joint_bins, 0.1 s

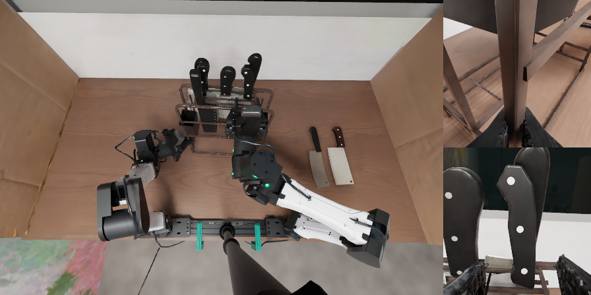R joints 61 72 61 30 62 -23, 299 -34 454, 99 -6 15, -7 -99 11, 47. L joints 9 87 29 23 64 31, 334 157 141, 52 -81 -26, -84 -54 0, 11. Camera -8 39 895, 38 -1 -93, 0 -100 1

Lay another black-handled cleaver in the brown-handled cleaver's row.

122 131 133 123 123 133 133 128 128 128 128 128 128 0
